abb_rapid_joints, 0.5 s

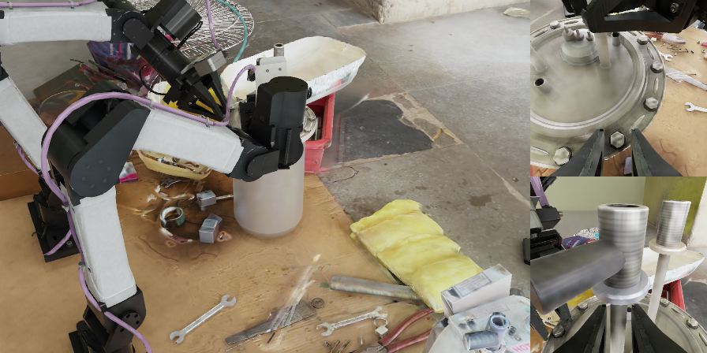R joints 10 88 53 28 -64 -8, 358 29 298, 27 96 -5, 96 -27 4, 17. L joints 3 69 60 -43 44 43, 303 86 252, 47 -68 -57, -83 -56 -1, 19. Camera -86 -905 859, 35 74 -58, 90 -44 0
T_ROB_R: MoveAbsJ [10.4,87.5,53.3,27.8,-64.0,-8.2], vmax, fine, tool0;
T_ROB_R: g_MoveTo 17.1;
T_ROB_L: MoveAbsJ [2.9,69.5,59.8,-42.8,44.2,42.8], vmax, fine, tool0;
T_ROB_L: g_MoveTo 18.6;

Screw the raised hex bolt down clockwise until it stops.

T_ROB_R: MoveAbsJ [11.0,87.6,53.5,27.1,-64.9,-9.1], vmax, fine, tool0;
T_ROB_R: g_MoveTo 0.0;
T_ROB_L: MoveAbsJ [-8.4,56.7,50.9,-27.6,18.5,12.3], vmax, fine, tool0;
T_ROB_L: g_MoveTo 19.3;
